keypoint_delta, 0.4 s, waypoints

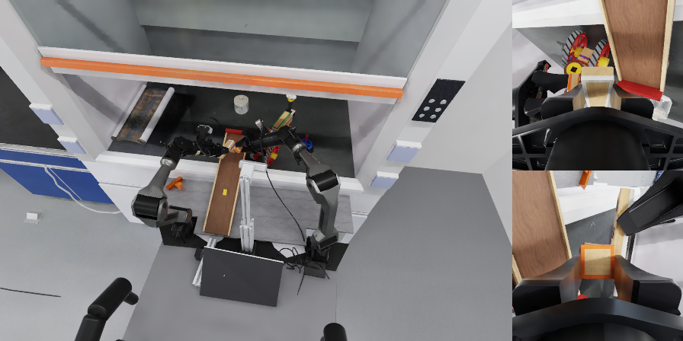R -60 924 779, -84 51 17, -52 -85 3, 31. L -134 925 764, 67 60 43, -73 43 54, 31. Camera 1108, 1 82 58, 100 -1 0

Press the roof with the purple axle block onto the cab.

R499498499491486500507512498 L497502502505496497485510514
